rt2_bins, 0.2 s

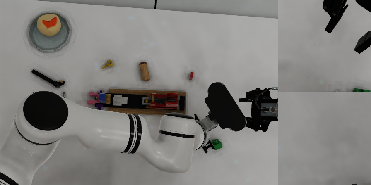R 300 -210 117, 15 30 -94, -99 1 -15, 34. L 253 -130 26, 13 -23 -96, -86 -50 0, 10. Camera 159 19 910, 21 1 -98, 5 -100 0

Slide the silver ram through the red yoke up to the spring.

0 128 128 128 128 128 128 113 129 128 137 128 128 128 255
